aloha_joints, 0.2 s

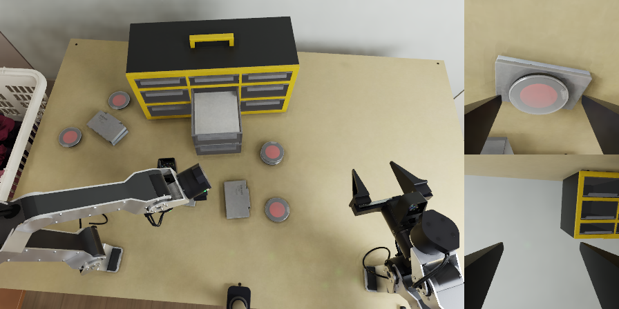R joints 21 2 6 -15 3 1, 221 -280 143, 94 27 -20, -28 96 -2, 88. L joints -56 80 41 -42 -20 -65, 176 178 30, 37 6 -93, -14 99 1, 88. Camera -45 22 794, 40 3 -92, 7 -100 0
[-0.980, 1.405, 0.715, -0.725, -0.352, -1.143, 1.00, 0.362, 0.041, 0.109, -0.256, 0.056, 0.014, 1.00]

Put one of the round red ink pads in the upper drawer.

[-0.980, 1.405, 0.714, -0.723, -0.353, -1.141, 0.61, 0.417, 0.107, 0.125, -0.238, 0.111, 0.030, 1.00]
